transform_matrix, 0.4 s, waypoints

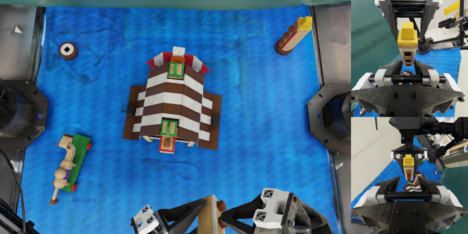R -229 -86 306, 0 69 -73, 68 53 50, 59. L -216 -42 244, 64 -77 -5, -68 -53 -50, 31. Camera -138 9 678, 20 0 -98, 1 -100 0
right matrix: -0.730 0.683 -0.002 -0.229 0.496 0.532 0.687 -0.086 0.470 0.501 -0.727 0.306; gripper: 0.059
left matrix: -0.355 -0.682 0.639 -0.216 -0.354 -0.535 -0.767 -0.042 0.865 -0.499 -0.052 0.244; gripper: 0.031

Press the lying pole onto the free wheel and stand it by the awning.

right matrix: -0.739 0.667 -0.094 -0.199 0.525 0.658 0.541 -0.171 0.423 0.350 -0.836 0.289; gripper: 0.060
left matrix: -0.355 -0.682 0.640 -0.216 -0.354 -0.535 -0.767 -0.042 0.865 -0.499 -0.052 0.244; gripper: 0.000
